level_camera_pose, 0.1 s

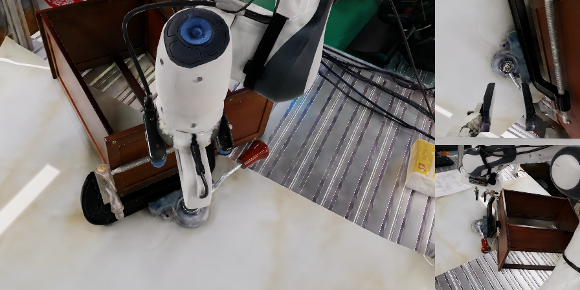R 8 587 387, 1 99 12, -23 -12 97, 30. Camera 776, 9 79 61, 99 -11 0
R502647347501599512477488597030

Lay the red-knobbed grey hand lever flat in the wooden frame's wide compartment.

R511655352493598519447480583030
